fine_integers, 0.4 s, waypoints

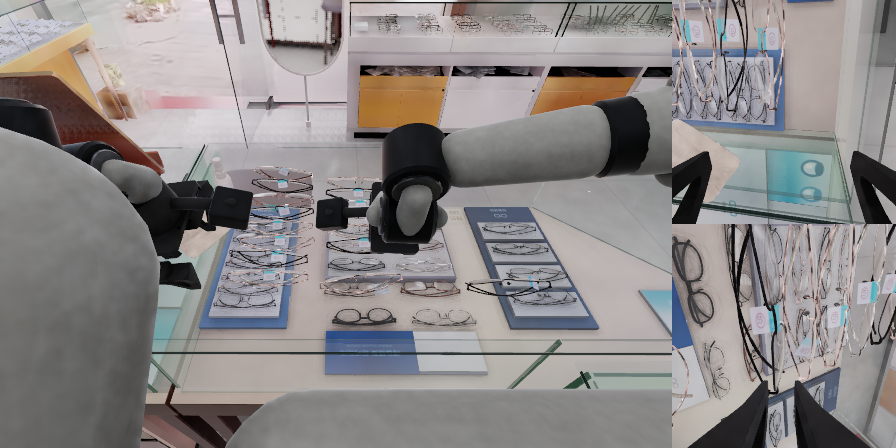R 438 -21 267, 49 -3 -87, 87 -5 49, 16. L 354 250 315, 17 -17 -97, -99 0 -17, 89. Base. Camera 64 61 668, 70 1 -71, 0 -100 -1
43846,-2078,26674,19839,18733,4838,1612,35408,25013,31476,-21854,22238,-3792,8879,0,0,0

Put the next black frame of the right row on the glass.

44939,-1853,24319,19808,18931,4887,1776,35426,25024,31470,-21846,22234,-3795,8878,0,0,-6
